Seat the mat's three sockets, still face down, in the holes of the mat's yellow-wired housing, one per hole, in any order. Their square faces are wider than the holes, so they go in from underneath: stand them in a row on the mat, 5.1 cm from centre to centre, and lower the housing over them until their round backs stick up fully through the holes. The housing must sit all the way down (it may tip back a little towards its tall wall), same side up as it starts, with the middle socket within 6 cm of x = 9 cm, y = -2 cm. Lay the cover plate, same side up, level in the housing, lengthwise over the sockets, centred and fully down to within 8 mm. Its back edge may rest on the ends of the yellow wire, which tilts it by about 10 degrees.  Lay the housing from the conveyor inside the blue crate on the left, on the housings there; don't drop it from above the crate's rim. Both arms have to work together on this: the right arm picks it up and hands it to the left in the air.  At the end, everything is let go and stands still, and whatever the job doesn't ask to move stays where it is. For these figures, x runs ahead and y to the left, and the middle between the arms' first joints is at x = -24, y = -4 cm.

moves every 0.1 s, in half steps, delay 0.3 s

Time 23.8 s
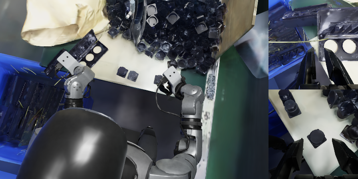C577 R527681301454572552576502565056e540639232 L435678313453577542566500575019e445648250

R490522508
R491518505
R490516508
R489514506501496497472
R493508503501496497472
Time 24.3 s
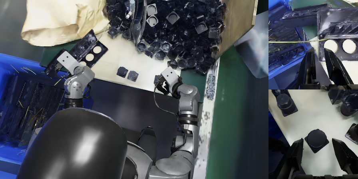C577 R526686303454572552576502565056e538639234 L435678313453577542566500575019e445648250

R493504503501498497483
R494502502501498497489
R494502502501498497489
R494502500499498498489
R496488500
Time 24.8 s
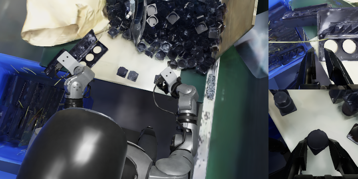C577 R525687304454571553576502565040e537639235 L435678313453577542566500575019e445648250

R496472500
R496474501
R502484499
R503496497
R504498499
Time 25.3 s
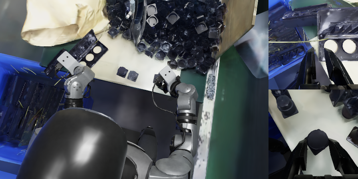C577 R524684304454572552576501565040e537639235 L435678313453577542566500575019e445648250

hold
hold
hold
hold
hold
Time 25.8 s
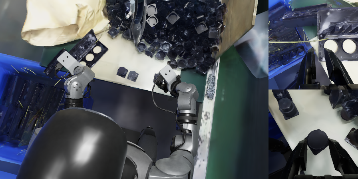C577 R524684304454572552576501565040e537639234 L435678313453577542566500575019e445648250

R472502500500510500490
R448504498500516500490
R442500500502518499490
R448498505501514497490
R456500504501514497490
R458504501499512498490
R466502500501510497490
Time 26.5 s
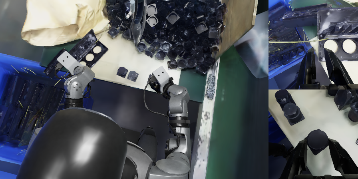C577 R516685303459572556581502558040e532642232 L435678313453577542566500575019e445648250

R472502500501506497490
R474500499502504499490
R478500500
R479504501
R482508503
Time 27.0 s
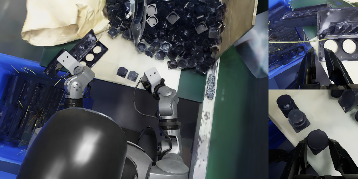C577 R511686303464572559586500551040e527644231 L435678313453577542566500575019e445648250

R481514501
R484510502
R484504502
R487504501
R489504500
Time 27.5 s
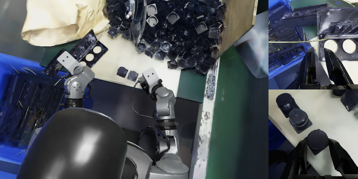C577 R509687304464572560586500551040e526644231 L435678313453577542566500575019e445648250

R489502498
R490504497
R492502497
R495502498
R497502497
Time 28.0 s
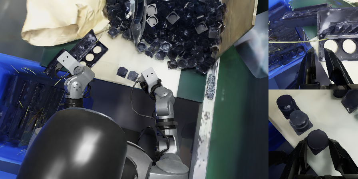C577 R509687304464571560586500551040e525644231 L435678313453577542566500575019e445648250

R497502497
R499502498
hold
hold
hold
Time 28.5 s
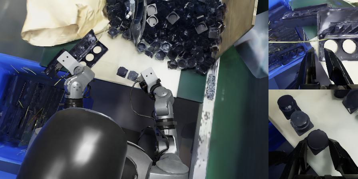C577 R508687304464572560586500551040e525644231 L435678313453577542566500575019e445648250

R497502497 L494518507500498500500
R493502494 L488536513
R493502494 L484542515
R496502495 L483534513
R499502496497502499517 L486524509
R499502498497502499517 L488520507
R500498500500500500513 L491512505
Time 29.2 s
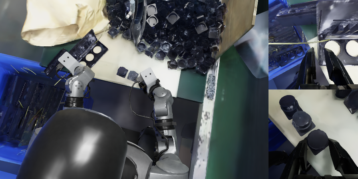C577 R507687304464571560586500551040e524645231 L433684315453578542566500575019e445648251

R502494506 L494504502
R506474498 L496500501501498502481
R508454493 L496498501501498502481
R513440484504500500500 L496498501501498502493
R517438478
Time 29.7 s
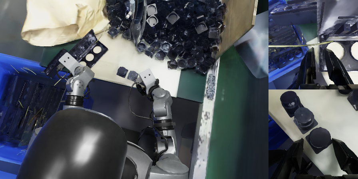C577 R507688302464573558586501551056e525645230 L432687316453578541566500575007e444648252

R511458485e518498487 Le508500499
R520458480513498506500 L498492501
R525460471519498512500 L497486499
R528450472525498516500 L497482499
R520458490519498512500 L501488502
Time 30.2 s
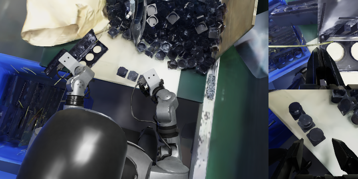C577 R510678298464572560586500551056e528645225 L432687316453578541565499576002e445648252

R527450481525496514500 L503462503
R542440465530496517500 L503432501
R536450471525498514500 L504440505
R518462495517498506500 L501466504e511498507
R504482505508500503500 L501492502e511500502
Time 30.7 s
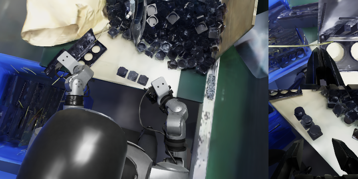C577 R516670291457558569585502552056e530644216 L432681316451577540565502576002e446648252

R503490501 L499496503
R503492501 L498494505
R503494501 L501496504
L503496503
L503498503
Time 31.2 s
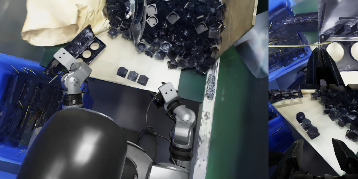C577 R518666290455552572585500553056e531643211 L431677316451577540565501576002e447647253

hold
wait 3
L519492495499516498499
L539484490499532498499
L553476486500544500499
L559476486500548500499
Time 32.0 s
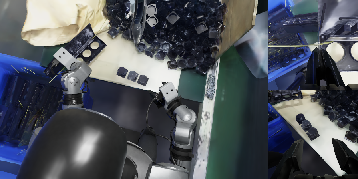C577 R518665290454551573585500553056e531643211 L432676316452577542566500575002e447648253

L559476486500550500499e511504485
L559478486500550500499e513504489
L557484487500548500499
L552486491501546502499
L557496493500548500499
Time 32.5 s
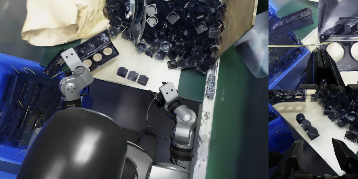C577 R518666290454551573585501553056e531643211 L445671313471578556588499548002e446648250

L562502496500550500499
L564510499498550501499
L566514501497548499499
L565522503496548500499
L567526507497548499499
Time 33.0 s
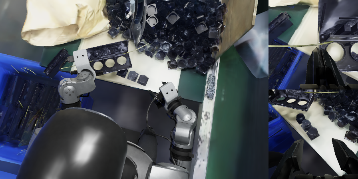C577 R518666290454551573585501553056e531643211 L455669312490576564599499516002e444648250

L559528510498544501499e461484526
L552526508498536501499e467484525
L543524505497528499499
L532518501497518497499
L519514504499512498499
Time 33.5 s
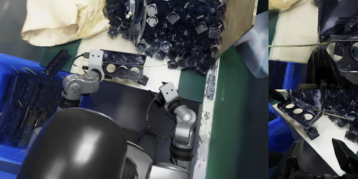C577 R518666290454551573585501553056e531643211 L468673314511577563598501481002e439646254

L515510505499512498499
L514510508500512500499
L511508507500510500499
L511508507500508500499
L509506507500506500499
